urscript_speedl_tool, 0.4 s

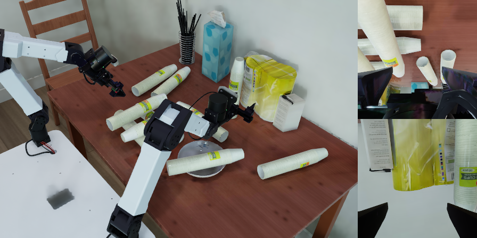R 239 804 1077, 68 7 73, -72 -8 69, 80. L -242 830 1180, 46 82 36, -62 0 78, 82. Camera 988, 0 64 77, 100 0 0

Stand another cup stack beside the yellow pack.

speedl(in_tool([-0.001, 0.000, 0.000, 0.00, 0.00, 0.00]), a=5) # right
rq_move(24) # right
speedl(in_tool([-0.051, -0.090, 0.039, -0.03, 0.72, -0.04]), a=5) # left
rq_move(18) # left
